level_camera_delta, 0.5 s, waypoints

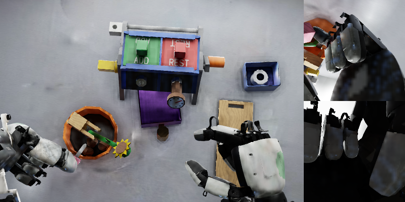R 78 716 115, -96 3 28, -25 31 -92, 35, tips 44 104 69, 46 44 74, 27 74 5, 40 74 -9, 51 73 -27. L -154 792 101, 89 38 25, -44 86 25, 16, tips 36 -93 67, 35 -50 69, 12 -75 5, 24 -76 -10, 38 -78 -26. Camera 890, 0 96 27, 100 0 0

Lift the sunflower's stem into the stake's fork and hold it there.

R500500500500500500506t500499500i500501500r500500500 L506498509493497486484
